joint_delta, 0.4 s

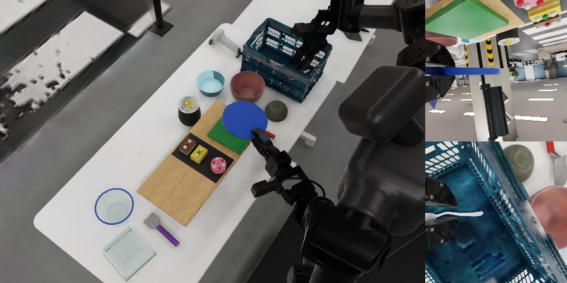R joints -43 -72 68 -63 -28 5 53, 405 -542 100, 19 29 -94, 84 -54 1, 15. L joints 4 14 -67 -95 86 -43 -7, 359 -105 201, 90 -44 0, -7 -13 99, 11. Camera 91 552 1332, 28 -42 -86, -83 -55 0

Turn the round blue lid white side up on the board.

R564270495197251529276509 L415532440594005512860489
